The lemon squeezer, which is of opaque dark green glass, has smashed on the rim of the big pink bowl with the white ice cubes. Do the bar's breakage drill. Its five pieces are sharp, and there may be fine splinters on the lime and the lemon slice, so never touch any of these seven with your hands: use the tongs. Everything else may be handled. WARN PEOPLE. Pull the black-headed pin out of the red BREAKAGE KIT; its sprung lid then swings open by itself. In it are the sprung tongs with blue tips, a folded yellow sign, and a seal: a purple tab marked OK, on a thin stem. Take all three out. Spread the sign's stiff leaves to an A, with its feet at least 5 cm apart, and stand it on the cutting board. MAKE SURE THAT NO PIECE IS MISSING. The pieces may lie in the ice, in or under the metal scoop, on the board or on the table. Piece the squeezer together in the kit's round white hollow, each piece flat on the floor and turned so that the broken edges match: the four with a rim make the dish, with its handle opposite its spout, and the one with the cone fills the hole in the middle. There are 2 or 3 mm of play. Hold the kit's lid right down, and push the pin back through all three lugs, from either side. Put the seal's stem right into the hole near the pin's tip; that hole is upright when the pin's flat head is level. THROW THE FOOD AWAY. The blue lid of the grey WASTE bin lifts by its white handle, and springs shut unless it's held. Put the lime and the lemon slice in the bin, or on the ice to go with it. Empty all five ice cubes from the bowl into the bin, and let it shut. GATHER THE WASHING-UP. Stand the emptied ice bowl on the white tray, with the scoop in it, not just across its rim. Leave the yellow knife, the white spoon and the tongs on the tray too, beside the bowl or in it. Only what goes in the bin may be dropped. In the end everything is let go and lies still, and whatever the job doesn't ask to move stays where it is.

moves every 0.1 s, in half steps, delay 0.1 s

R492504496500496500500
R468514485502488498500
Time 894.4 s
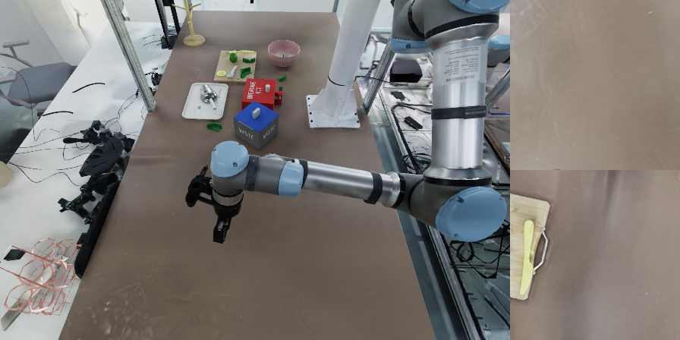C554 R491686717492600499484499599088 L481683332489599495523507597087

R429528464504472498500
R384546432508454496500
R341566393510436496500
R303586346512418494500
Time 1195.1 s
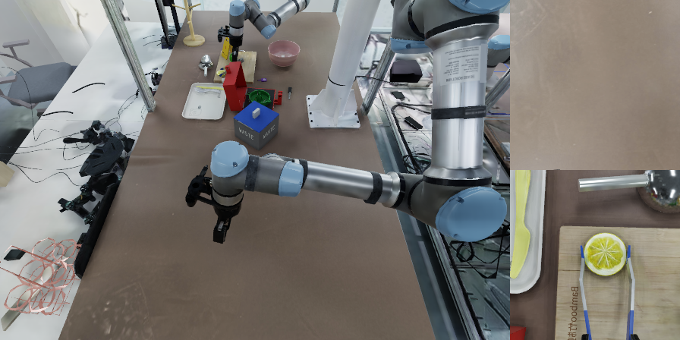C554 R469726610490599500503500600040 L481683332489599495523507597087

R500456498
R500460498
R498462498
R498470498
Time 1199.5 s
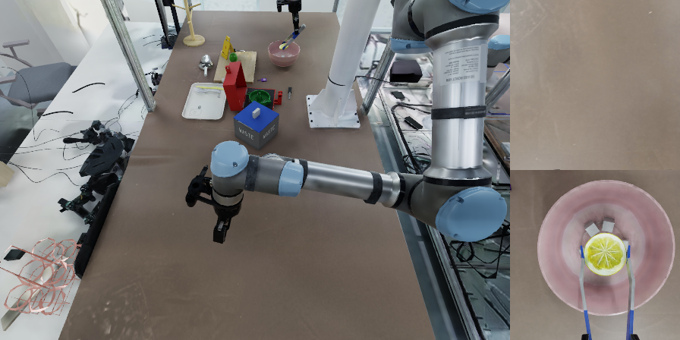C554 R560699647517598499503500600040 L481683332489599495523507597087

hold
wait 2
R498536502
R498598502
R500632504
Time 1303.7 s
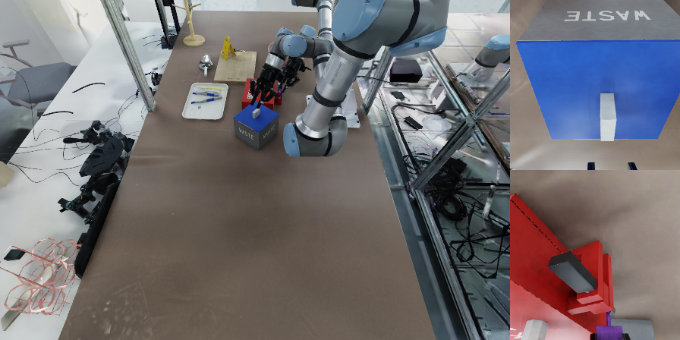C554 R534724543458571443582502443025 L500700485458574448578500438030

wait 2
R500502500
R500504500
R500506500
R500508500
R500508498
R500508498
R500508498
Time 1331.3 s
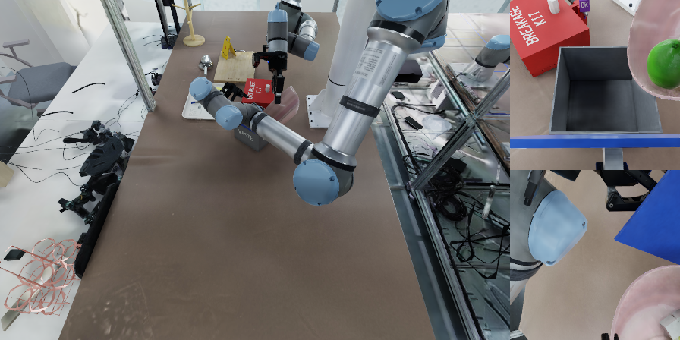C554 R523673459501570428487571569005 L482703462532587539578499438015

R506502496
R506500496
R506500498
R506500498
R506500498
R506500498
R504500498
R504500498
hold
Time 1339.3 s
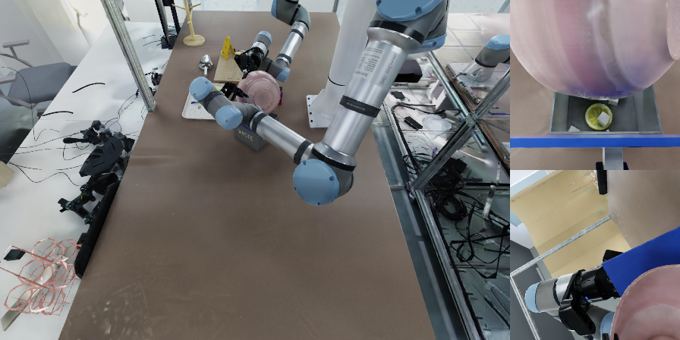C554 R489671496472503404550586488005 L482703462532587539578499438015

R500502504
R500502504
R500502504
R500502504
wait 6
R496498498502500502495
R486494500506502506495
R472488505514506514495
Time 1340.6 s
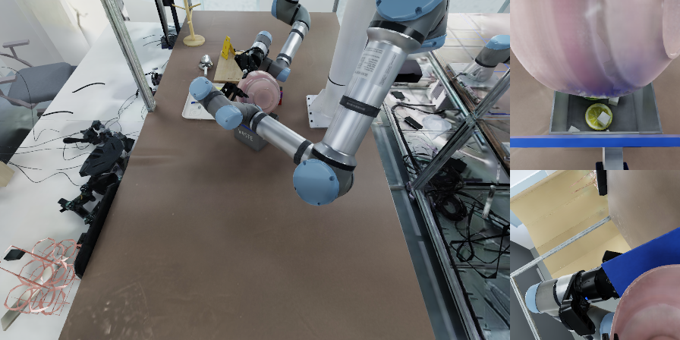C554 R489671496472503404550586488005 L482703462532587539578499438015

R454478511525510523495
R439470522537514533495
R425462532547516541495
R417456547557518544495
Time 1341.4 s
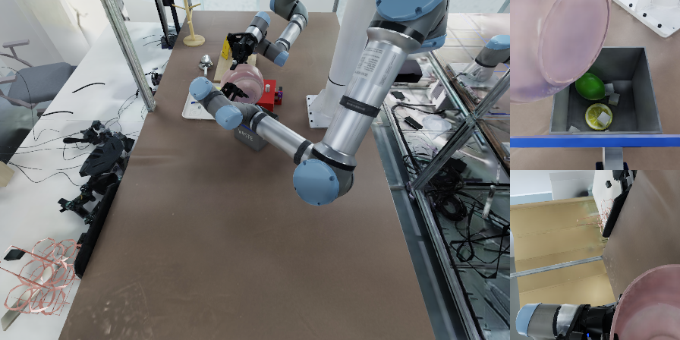C554 R475664503458525413525596516005 L482703462532587539578499438015

R439444612571510542495
R451448614567508538495
R461452607561506532495
R473460595551504524495
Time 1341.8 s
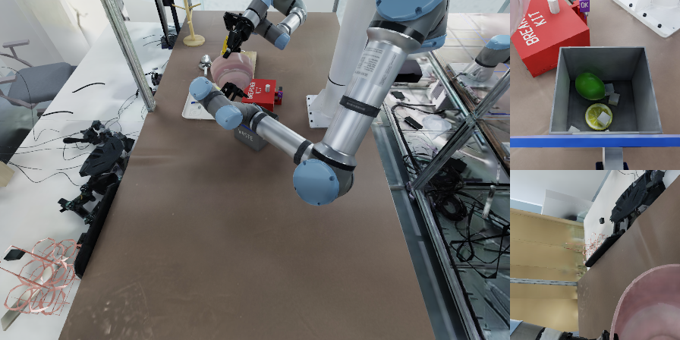C554 R467658515448541425509590543005 L482703462532587539578499438015

R480470573537502517495
R488480550524502511495
R491488530514500506495
R494492516508500504495
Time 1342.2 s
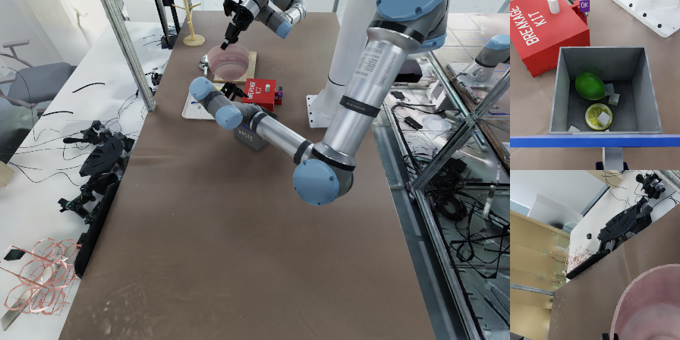C554 R465654525443549434502581558005 L482703462532587539578499438015

R496496508
R496496504
R498498504
R498498502
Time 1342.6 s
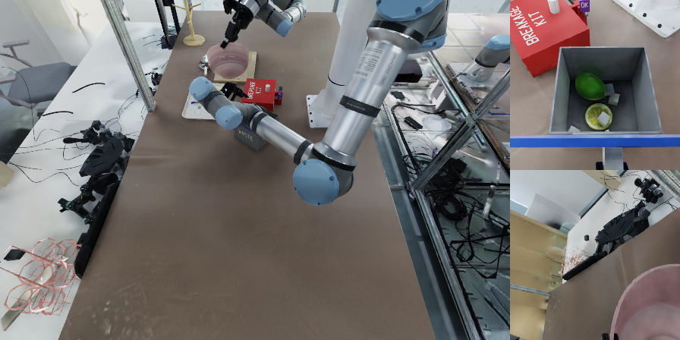C554 R465653526443550435501580560005 L482703462532587539578499438015

R498498502
R496498502
R496498502
R496498502
R496498502
R496498502
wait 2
R492510496502500502495
R476540485512500506495
R449582468528500511495
R424630448547498517495
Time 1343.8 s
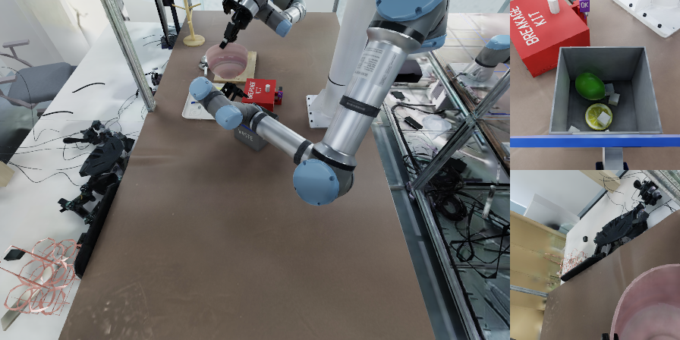C554 R463655526442551436501579562005 L482703462532587539578499438015

R406680431567496522495
R396716423583492525495
R420676438569492520495
R424686438577488522495
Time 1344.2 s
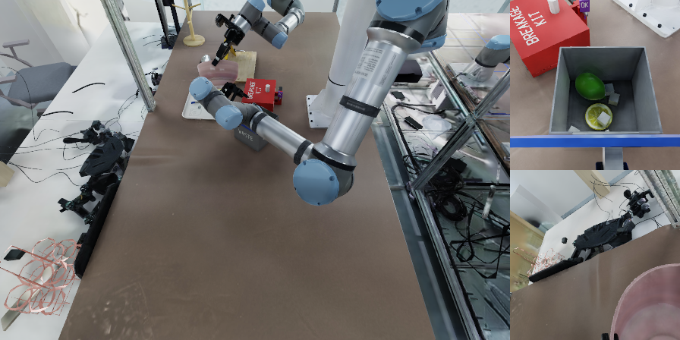C554 R452674519438560449494561579005 L482703462532587539578499438015

R434692442585484519495
R440702442595478519495
R450700445601474519495
R467680455597472515495
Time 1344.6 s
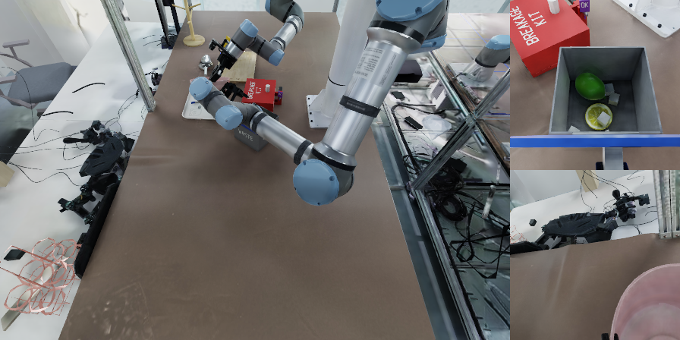C554 R442697513435569467485530594005 L482703462532587539578499438015

R479648465584474511495
R491608474564480508495
R499568482542486505495
R504538488524492501495
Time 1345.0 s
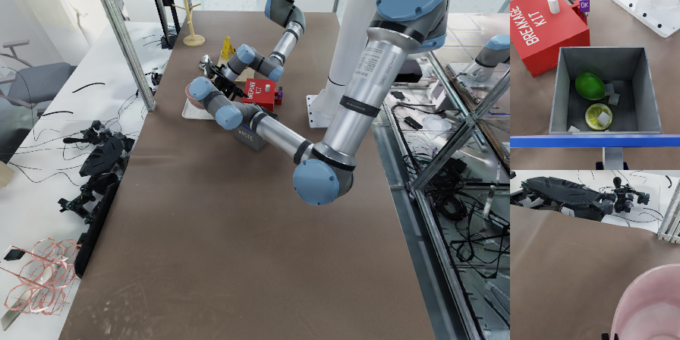C554 R438716509433573486474494596005 L482703462532587539578499438015

R506520490512496500495
R506510492506498500495
R506504494
R506502494
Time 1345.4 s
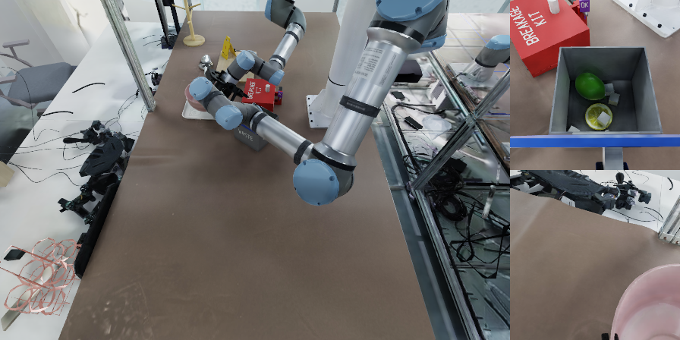C554 R438719508433574491472487595005 L482703462532587539578499438015

R506500494
R506500494
R506500494
R506500494
R506500494
R504500496
R502500496
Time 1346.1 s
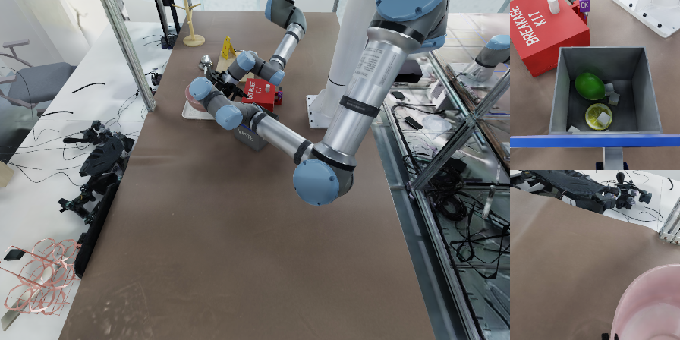C554 R439719508433574491472486595005 L482703462532587539578499438015

hold
hold
hold
hold
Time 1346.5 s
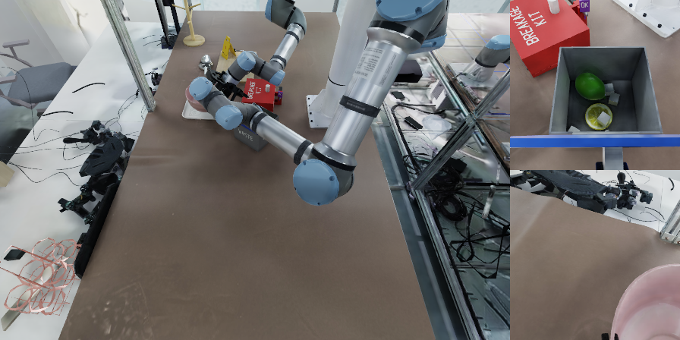C554 R439719507433574491472486595005 L482703462532587539578499438015

hold
R498506502
R498512502
R500516500
R500518500
R500518500
R500518500
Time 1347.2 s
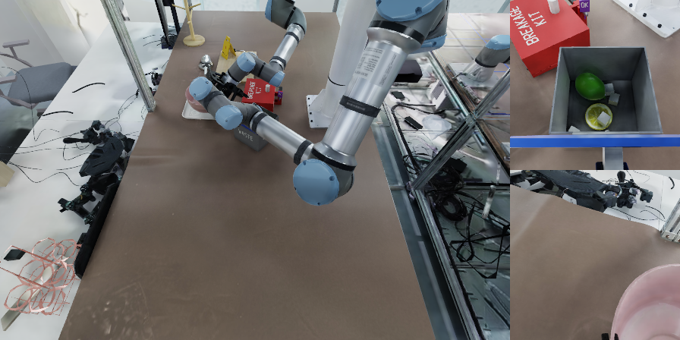C554 R439721507433574491472486595005 L482703462532587539578499438015

R500516500
R500516500
R500514498
R502512498
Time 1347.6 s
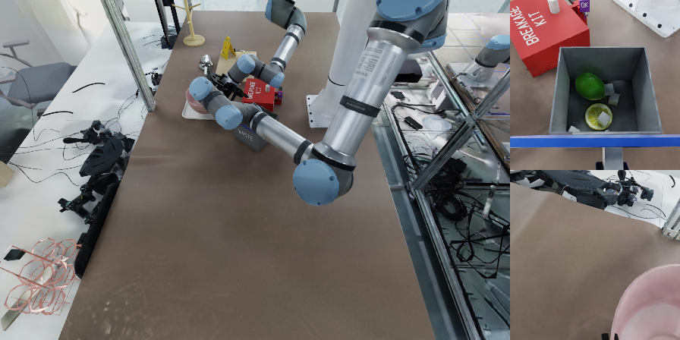C554 R439723507433574491472486595005 L482703462532587539578499438015

R502512498
R502510500
R500510500
R500508500
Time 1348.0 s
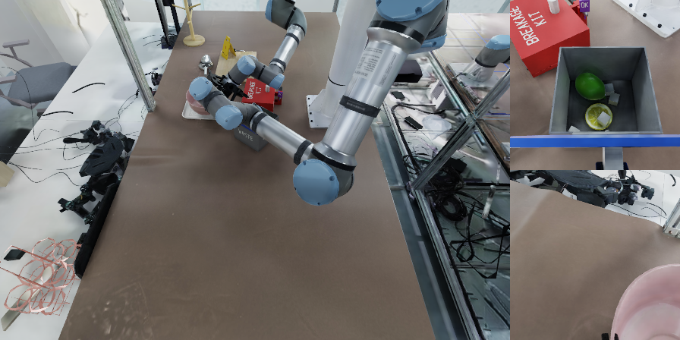C554 R439725507433574491472486595005 L482703462532587539578499438015

R500508500
R500508500
R500508498
R500508498
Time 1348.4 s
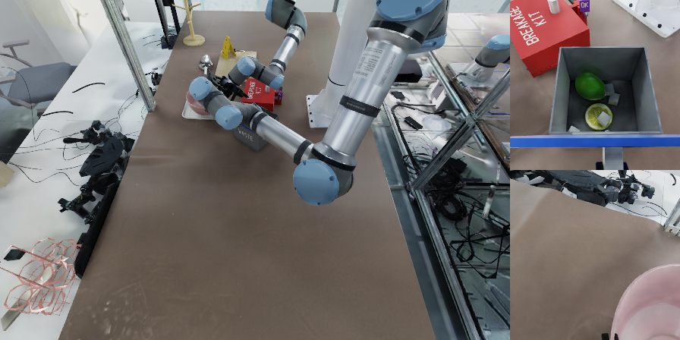C554 R439726507433574491472486595005 L482703462532587539578499438015

R502508498
R502508498
R502508500
R500508500
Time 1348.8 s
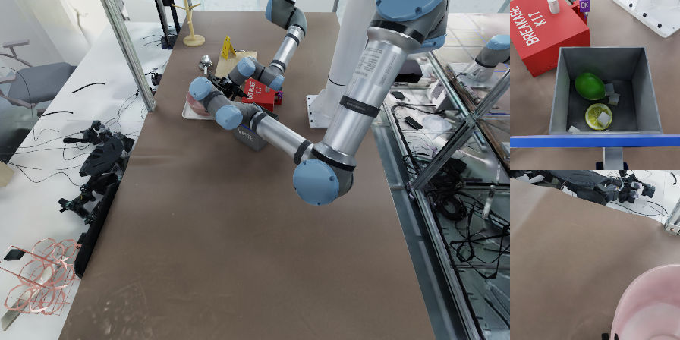C554 R439727507433574491472486595005 L482703462532587539578499438015

R500504500
hold
hold
hold
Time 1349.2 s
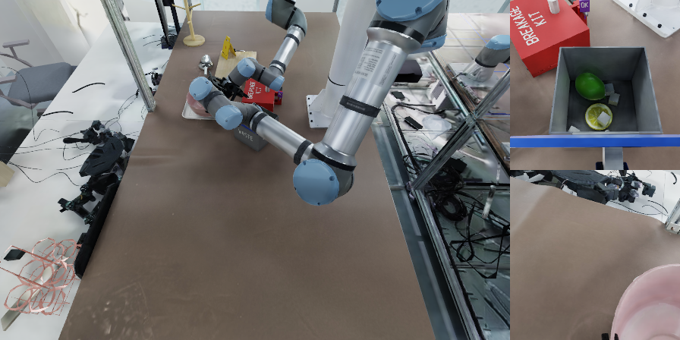C554 R439728507433574491472486595005 L482703462532587539578499438015

R502500498500500500537
R500500500500500500537
R500500500500500500537
R500500500500500500537
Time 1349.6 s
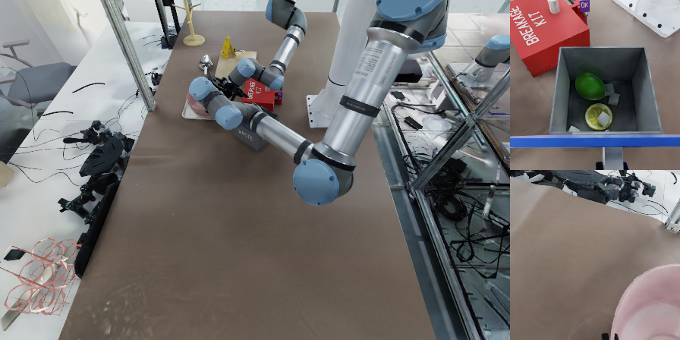C554 R439727507433574491472486595012 L482703462532587539578499438015

R500500500500500500523
R500500500500500500509
hold
hold
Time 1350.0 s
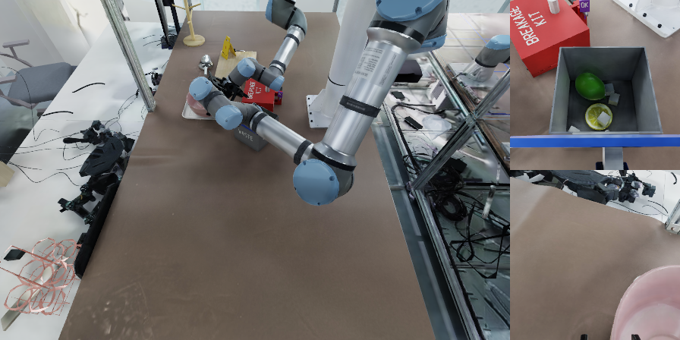C554 R439727507433574491472486595042 L482703462532587539578499438015

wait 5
R504490500
R506478502
R508472502
R510468504
R510466508
R512460508
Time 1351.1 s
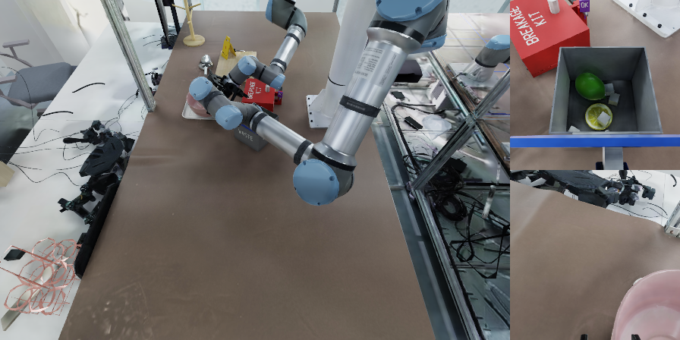C554 R440724507433574490472487595042 L482703462532587539578499438015

R512458508
R508464508
R508464508
R508462508
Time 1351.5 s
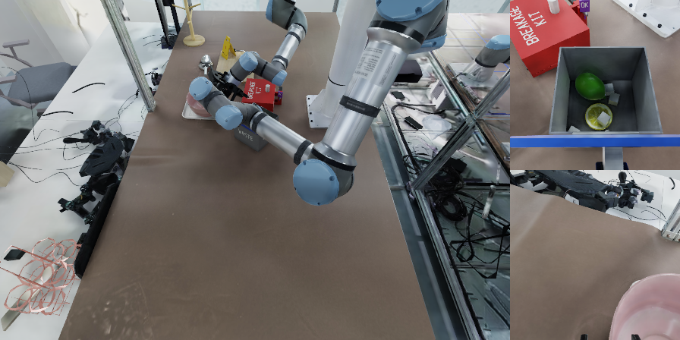C554 R441719507433574490471487595042 L482703462532587539578499438015

R504472508
R502480508
R500490508
R498496508
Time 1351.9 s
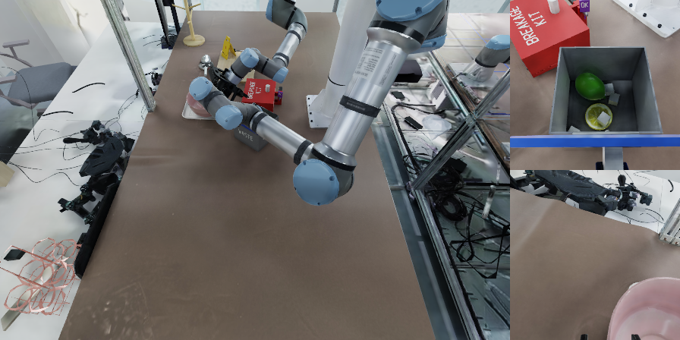C554 R442716507433574490471487595042 L482703462532587539578499438015

R498498508
R496500508
R496500506
R498500506
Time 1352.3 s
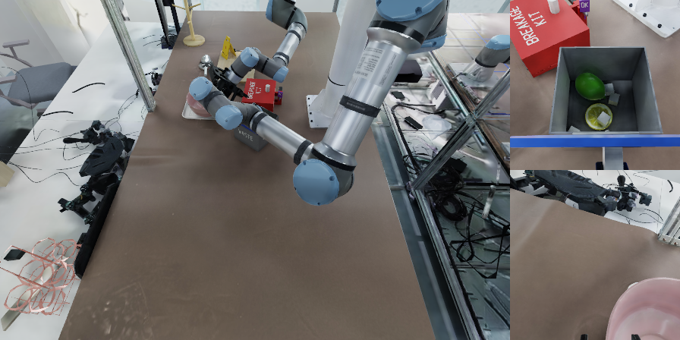C554 R443715507433574490472487595042 L482703462532587539578499438015

R498500504
R498500504
R498502504
R498502504
R498502504
R498502504
R498502504
R498502504
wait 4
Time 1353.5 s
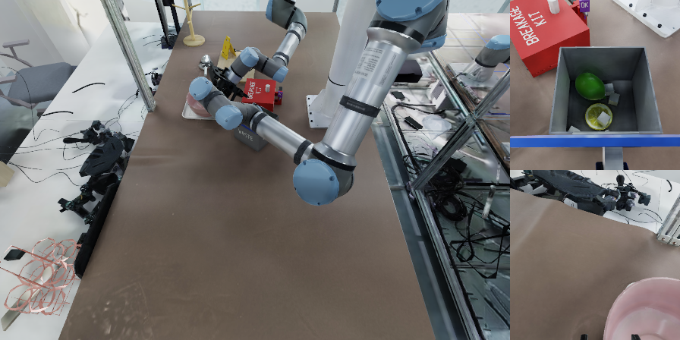C554 R442715508433574491472486595042 L482703462532587539578499438015

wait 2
R496500508498504498500
R485502536494516492500
R472502577489534482500
R460502621483554475500
R451500664479574467500
R452494694475590463500
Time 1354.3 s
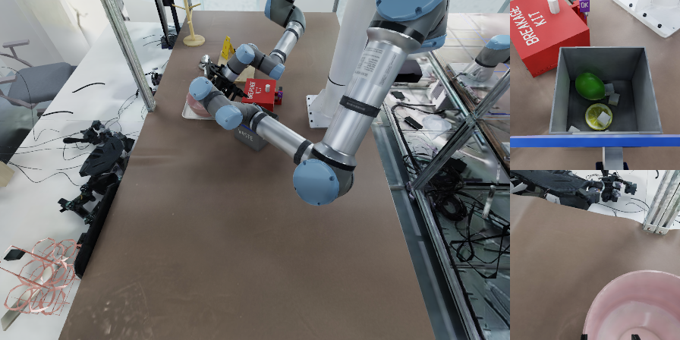C554 R439716515437578495483492598042 L482703462532587539578499438015

R458488709475600463500
R468482705475602467500
R480480685479594473500
R488480642483576480500
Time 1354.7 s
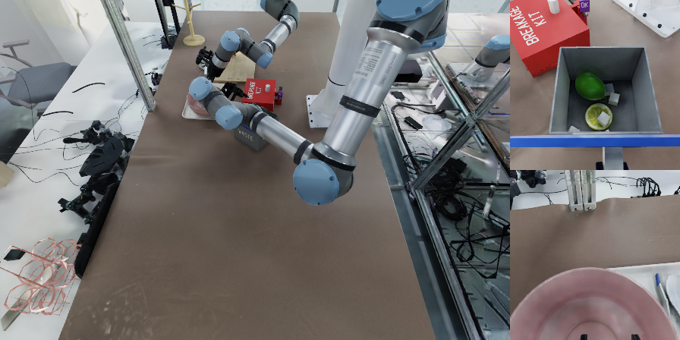C554 R434715539451587509521502598042 L482703462532587539578499438015

R495486594490552486500
R498490556494530492500
R499494528498516496500
R500496514498508498500
